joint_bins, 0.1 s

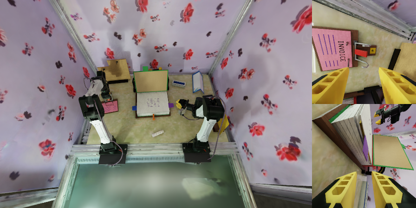R joints -7 113 31 53 -65 -111, 357 -196 68, 47 86 -20, 19 12 97, 30. L joints 10 116 95 -54 -8 -95, 438 404 112, 24 19 -95, 93 25 28, 61. Camera -167 -2 963, 50 -1 -86, -2 -100 0

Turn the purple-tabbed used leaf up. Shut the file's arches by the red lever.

128 128 128 129 128 129 84 130 137 141 119 131 131 172
